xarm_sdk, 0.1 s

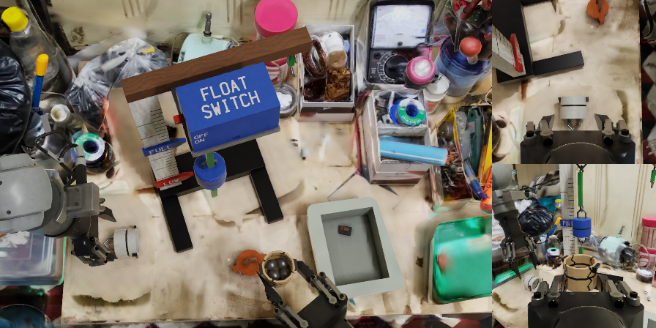R 326 -81 182, 78 57 -26, 59 -81 -2, 46. L 412 180 65, 4 -25 -97, -100 -6 -3, 62. Camera 121 -30 1148, 36 -2 -93, -4 -100 0
right.set_servo_cartesian([326.3, -81.1, 182.0, -175.6, -75.0, 31.9])
right.set_gripper_position(404)
left.set_servo_cartesian([412.5, 179.6, 64.8, -178.2, -14.5, -87.0])
left.set_gripper_position(549)

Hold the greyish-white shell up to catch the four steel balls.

right.set_gripper_position(0)
left.set_servo_cartesian([413.8, 179.9, 64.0, -178.2, -14.3, -87.0])
left.set_gripper_position(559)
